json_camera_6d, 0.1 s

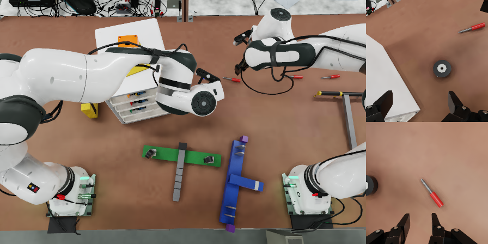R 278 -248 1054, -14 29 95, 80 -53 29, 37. L 45 -127 936, -2 -22 98, 89 44 12, 85. Camera 1039, -1 -36 -93
{"right": {"position": [0.278, -0.248, 1.054], "rotation": [-0.586, -0.795, 0.158, 0.798, -0.532, 0.285], "gripper": 0.037}, "left": {"position": [0.045, -0.127, 0.936], "rotation": [0.459, -0.868, -0.188, 0.888, 0.444, 0.118], "gripper": 0.085}}

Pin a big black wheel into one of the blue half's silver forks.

{"right": {"position": [0.308, -0.256, 1.061], "rotation": [-0.790, -0.613, 0.006, 0.577, -0.741, 0.344], "gripper": 0.038}, "left": {"position": [0.089, -0.093, 1.008], "rotation": [0.195, -0.899, -0.392, 0.981, 0.179, 0.079], "gripper": 0.085}}
